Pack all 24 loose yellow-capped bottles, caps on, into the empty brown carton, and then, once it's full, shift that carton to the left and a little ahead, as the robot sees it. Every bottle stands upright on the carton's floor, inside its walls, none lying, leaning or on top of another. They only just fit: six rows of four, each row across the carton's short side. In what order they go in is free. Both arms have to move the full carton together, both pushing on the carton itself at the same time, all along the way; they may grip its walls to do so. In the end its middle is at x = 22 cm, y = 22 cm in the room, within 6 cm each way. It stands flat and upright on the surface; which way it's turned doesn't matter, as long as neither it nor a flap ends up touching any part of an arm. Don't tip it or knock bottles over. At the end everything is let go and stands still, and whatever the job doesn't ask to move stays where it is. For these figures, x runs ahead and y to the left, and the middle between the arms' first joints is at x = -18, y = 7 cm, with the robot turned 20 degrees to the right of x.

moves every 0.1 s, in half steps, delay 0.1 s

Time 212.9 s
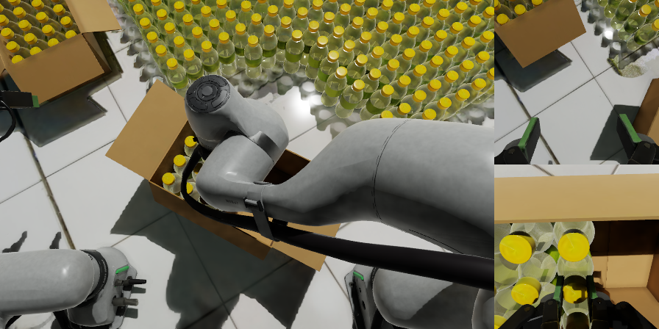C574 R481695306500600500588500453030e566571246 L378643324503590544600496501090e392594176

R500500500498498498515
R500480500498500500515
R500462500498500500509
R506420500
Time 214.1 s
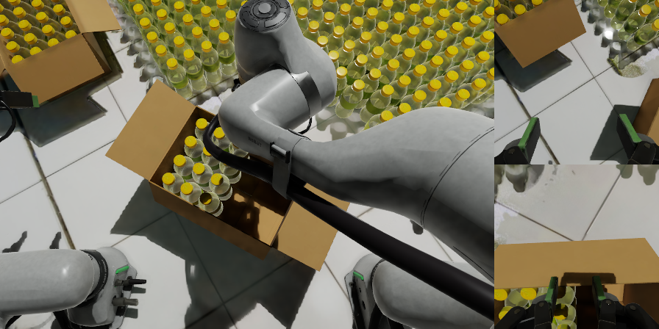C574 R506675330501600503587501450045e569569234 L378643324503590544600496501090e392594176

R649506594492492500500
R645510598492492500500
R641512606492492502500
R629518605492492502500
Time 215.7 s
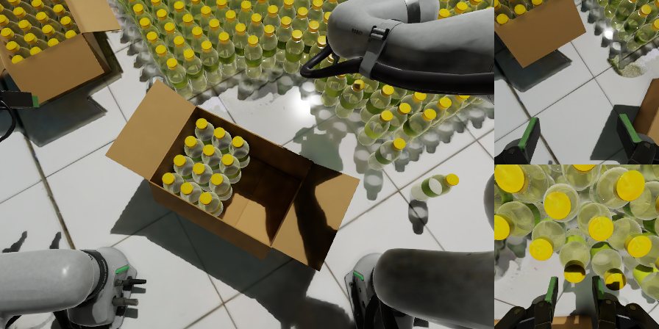C574 R558686369501600501587500451045e582574261 L378643324503590544600496501090e392594176

R500506500498494500500
R500506500498494502500
R500506500498494502500
R500506498498494502500
R500506498496494502500
R500506498496494502500
R500506498496494502500
R500506498496494502500
R500506498496494502500
R498506498
R496504498
R494502496
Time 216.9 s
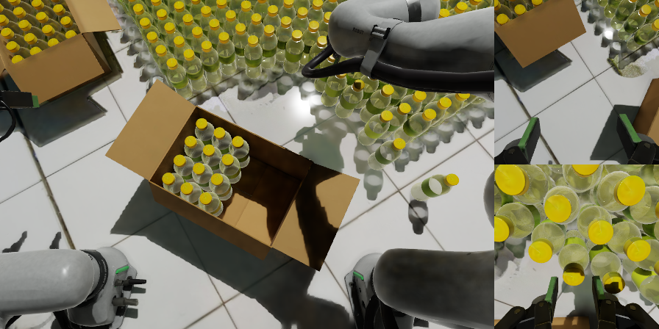C574 R559687369501600500588500453045e582574262 L378643324503590544600496501090e392594176

R494500496
R494498494
R494498494
R494498494
R496498494
R496498494
R496498494
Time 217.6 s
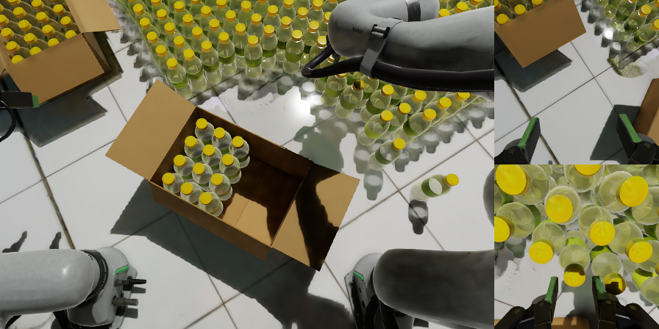C574 R559687369501600500588500453045e582574262 L378643324503590544600496501090e392594176

R496498494
R496510494
R496522494
R496536496
R498546496
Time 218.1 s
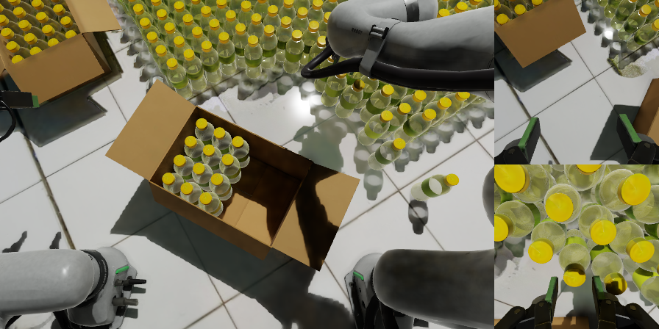C574 R558689369500600499588499453045e582575263 L378643324503590544600496501090e392594176

R500544500
R500538502
R502526502
R502514502506500496500
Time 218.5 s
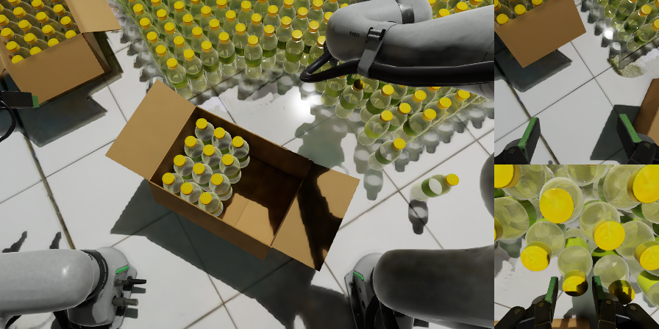C574 R558694368499600497588499453045e583576266 L378643324503590544600496501090e392594176

R504508502506500496500
R504504502506502496500
R504504502506502496500
R504504502506502496500
R504504502506502496500
R504504502506502496500
R506504502506502496500
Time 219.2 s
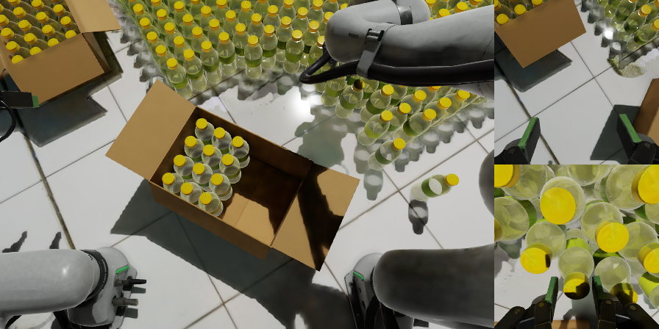C574 R558695369499600497589499454045e583576266 L378643324503590544600496501090e392594176

R504504498504502498500
R502502496
R502500496
hold
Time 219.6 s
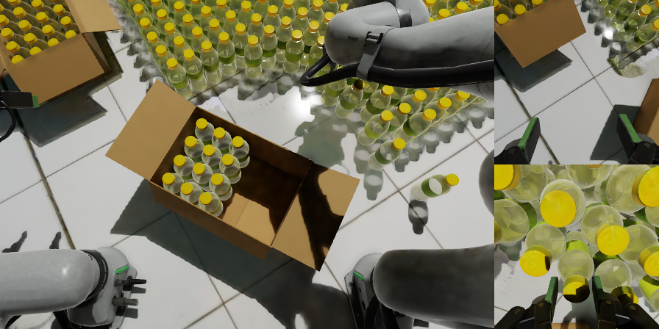C574 R558696369500600498589500454045e583576266 L378643324503590544600496501090e392594176

hold
R502500496
R502498496
R502496498
R502496498
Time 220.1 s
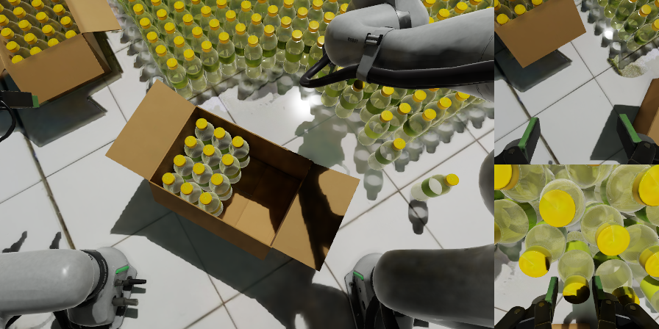C574 R558696369500600499588500453045e583576266 L378643324503590544600496501090e392594176

R502496498
R502496498
R502496498
R502496498
R502496498
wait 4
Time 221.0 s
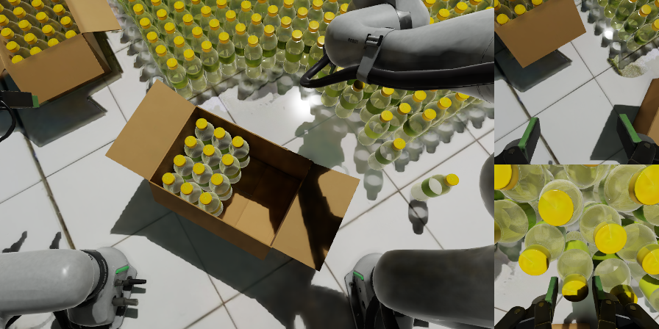C574 R558695369500600499588500453045e583576266 L378643324503590544600496501090e392594176

hold
R500502500500500500460
R500500500500500500460
R500500500500500500460
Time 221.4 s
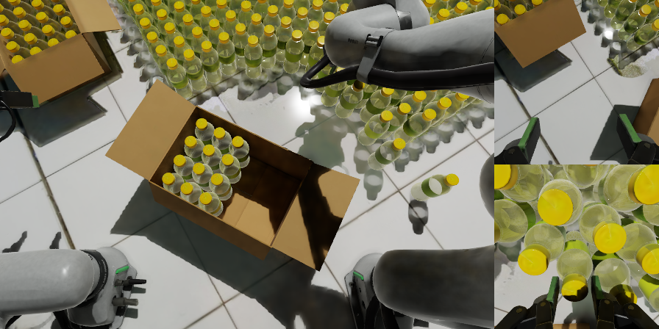C574 R558695368500600499588499453033e583576265 L378643324503590544600496501090e392594176

R500498502500500500467
R500482502500500500470
R500464502500500500470
R500424500500500500470
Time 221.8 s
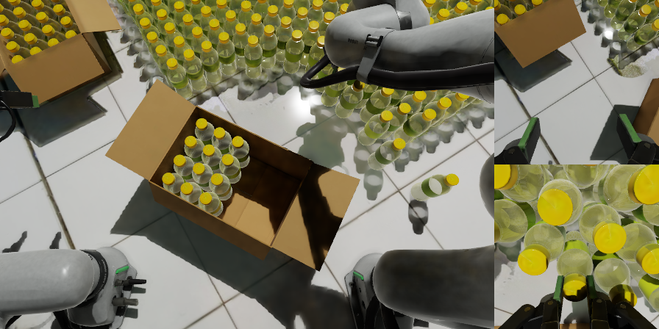C574 R558695368500600499588499453030e583575265 L378643324503590544600496501090e392594176

R498386498
R491340489
R479310481
R460300460
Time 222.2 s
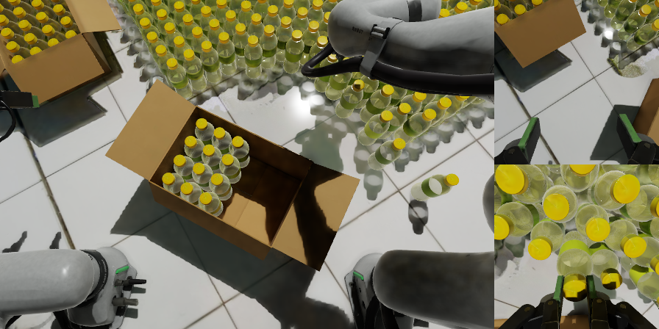C574 R559679368502600500587498451030e580573257 L378643324503590544600496501090e392594176

R443300443498496504490
R422322418498494504490
R407342399498494506490
R392374378496494506490
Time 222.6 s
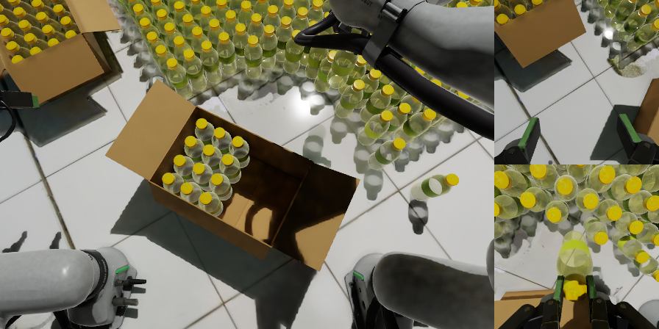C574 R552655361503600501587498451030e577570244 L378643324503590544600496501090e392594176

R383400366496496504490
R378430355
R376454349
R376476343
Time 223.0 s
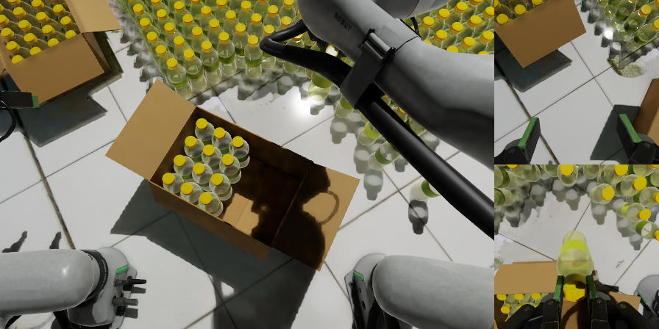C574 R535641342502600501588499453030e573569229 L378643324503590544600496501090e392594176

R378486341
R378490341
R378492343
R378490345
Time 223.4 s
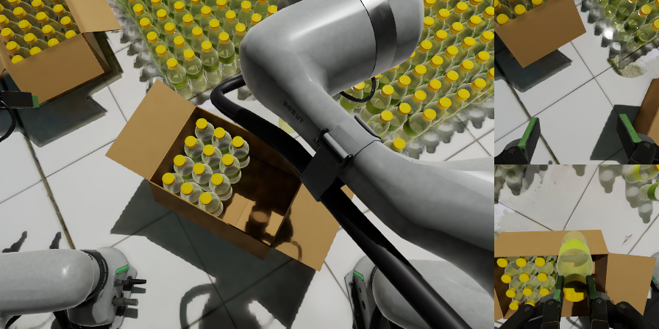C574 R514640317502600501588498453030e571572212 L378643324503590544600496501090e392594176

R378490347
R384490354
R389488362
R402490379496500504490
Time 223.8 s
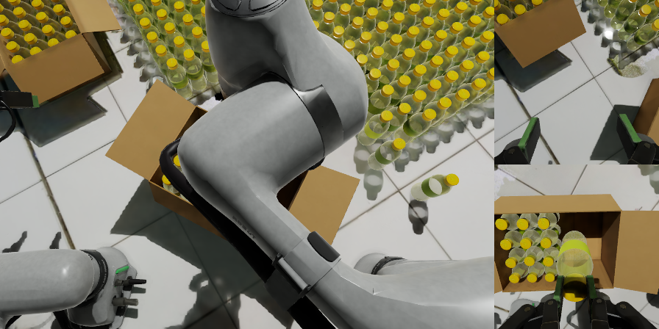C574 R498640298502600502588499453030e571574203 L378643324503590544600496501090e392594176

R412492393494500504490
R425494412494500504490
R434496424492500504490
R447498445492498504490
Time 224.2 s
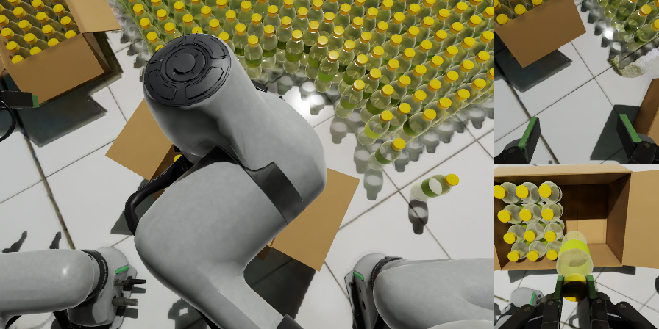C574 R486642281502600503588499452030e572577198 L378643324503590544600496501090e392594176

R458500462492498504490
R467494476494498506490
R473490485494498506490
R475488489494496506490
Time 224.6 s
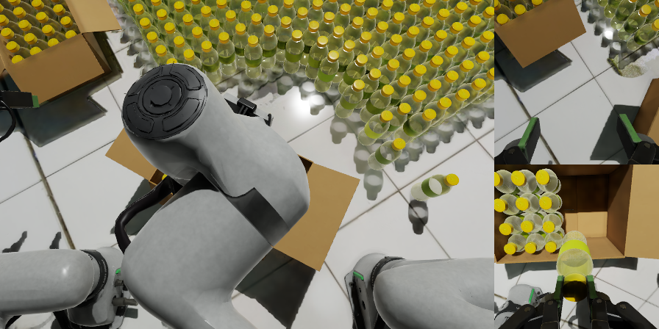C574 R484643278503600502587498451030e571577197 L378643324503590544600496501090e392594176

R475488489494496506490
R475488489494496506490
R475488489494496506490
R475488489494496506490
R475488489494496506490
R478488493496496504490
R484488497496496504490
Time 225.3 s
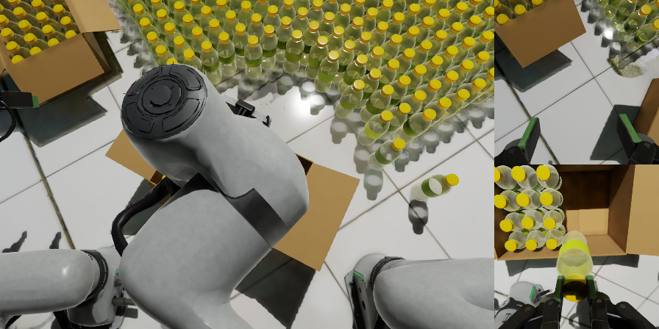C574 R482643276501600501588499452030e571577197 L378643324503590544600496501090e392594176

R490492499
R496494502
R498496502
R498496502
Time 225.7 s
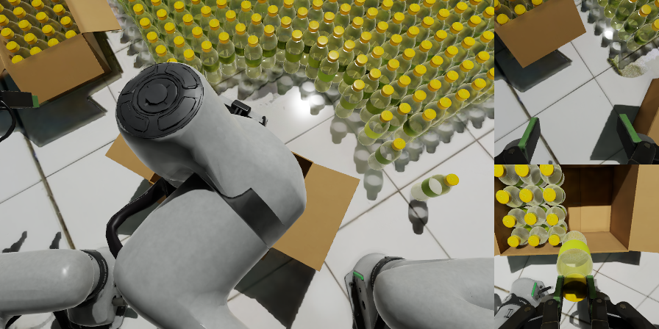C574 R481642276500600500588500452030e571577197 L378643324503590544600496501090e392594176

R498496502
R498494502
R498494502
R500496502
R500496502
R500496502
R502512504
R502528504
R502556504
R502582504
R502598500
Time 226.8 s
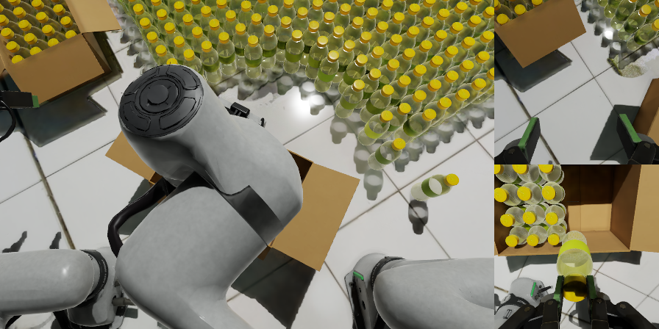C574 R480646276500600499588499452030e571577198 L378643324503590544600496501090e392594176

R500604496
R502604496
R502602498
R504602502
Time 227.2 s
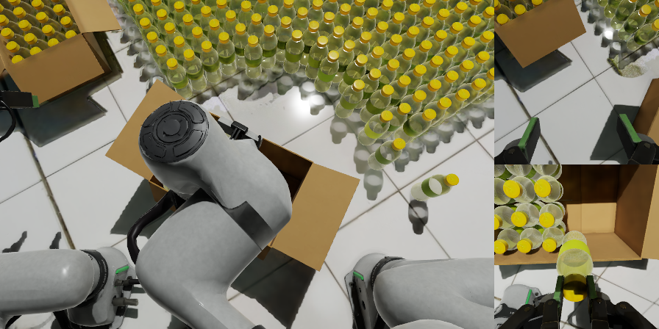C574 R479662274501600499588499452030e569576199 L378643324503590544600496501090e392594176

R504602504
R504602504
R504604504
R504596504
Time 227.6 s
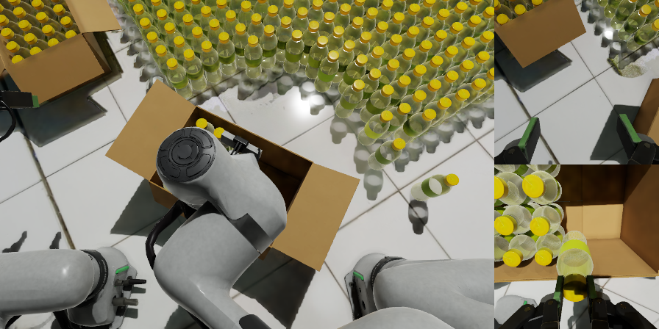C574 R480675274501600500588499452030e568576200 L378643324503590544600496501090e392594176

R504588504
R504572504
R502560504
R502548502
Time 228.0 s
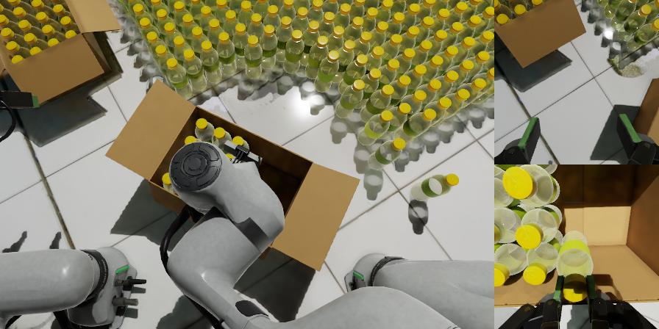C574 R480688275500600499588499453030e565575205 L378643324503590544600496501090e392594176

R502540502
R502534502
R504530502
R504522502
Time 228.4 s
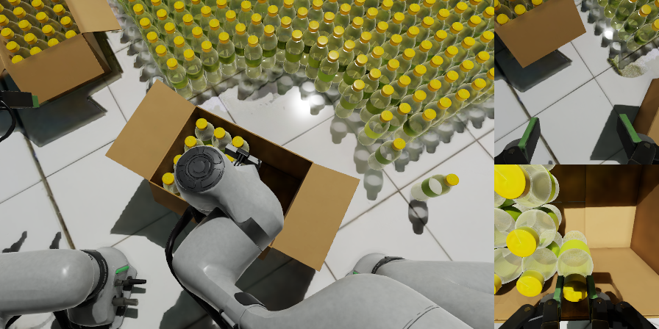C574 R480692275500600499588499453030e564574208 L378643324503590544600496501090e392594176

R504516502
R504510502
R504508502
R504506502
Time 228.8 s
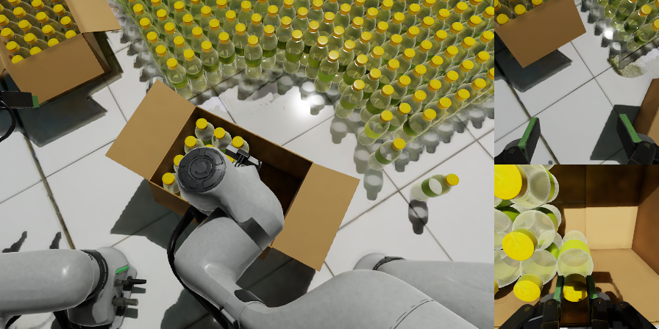C574 R480694275500600498588500453030e563574209 L378643324503590544600496501090e392594176

R504506502
R504506504
R504504504
R504504504
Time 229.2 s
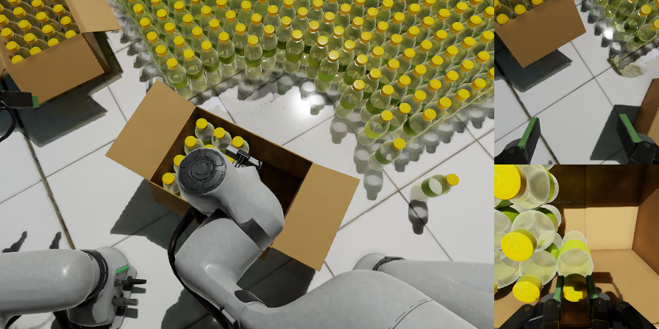C574 R480694275500600499588500453030e563574209 L378643324503590544600496501090e392594176

R504502504
R502502502
R502502502
R502502502
R504502504
R504502504
R504502504
R504502504
R504502504
R502502502
R502502502
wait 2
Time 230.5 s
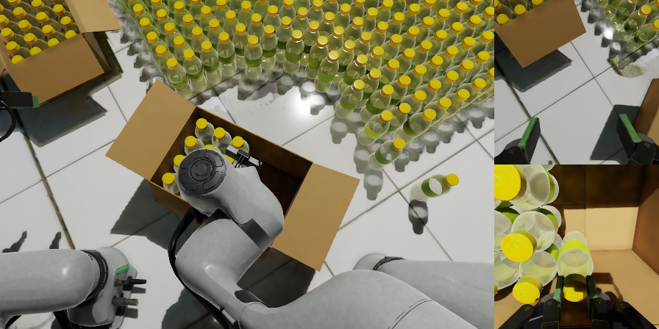C574 R480694275500600499588500453030e563574209 L378643324503590544600496501090e392594176

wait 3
R502500502500500498515
R502500502500500498515
R502482500500500500515
R502464498498500500509
